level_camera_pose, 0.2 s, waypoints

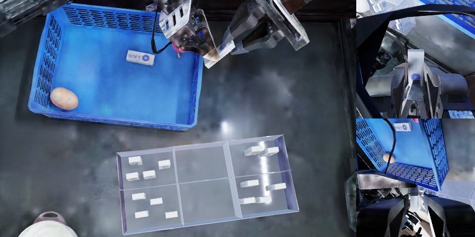R 115 544 272, -69 65 -30, 72 58 -39, 18. L 86 554 260, 71 58 -40, -1 58 82, 19. Camera 729, 4 97 24, 100 -4 0
R529636318431565470572558461018 L522639315571558460499558582019

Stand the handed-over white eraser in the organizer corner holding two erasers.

R529636318431566470572558462000 L522638315572557461499558582000
